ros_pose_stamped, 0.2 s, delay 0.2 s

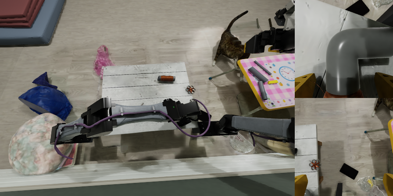R 275 -444 309, 48 -1 -88, -1 -100 1, 93. L 90 -204 22, 16 -49 -86, -93 -38 5, 73. Camera -24 14 615, 34 -4 -94, -5 -100 2
right_pose: {position: {x: 0.2750, y: -0.4443, z: 0.3094}, orientation: {x: 0.969, y: -0.006, z: 0.246, w: 0.005}}
right_gripper: {position: 0.0930}
left_pose: {position: {x: 0.0904, y: -0.2036, z: 0.0219}, orientation: {x: 0.802, y: -0.533, z: 0.209, w: 0.167}}
left_gripper: {position: 0.0731}

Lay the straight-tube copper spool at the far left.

right_pose: {position: {x: 0.2750, y: -0.4442, z: 0.3095}, orientation: {x: 0.969, y: -0.006, z: 0.246, w: 0.005}}
left_pose: {position: {x: 0.1238, y: -0.1852, z: 0.1009}, orientation: {x: 0.778, y: -0.563, z: 0.217, w: 0.176}}
left_gripper: {position: 0.0736}
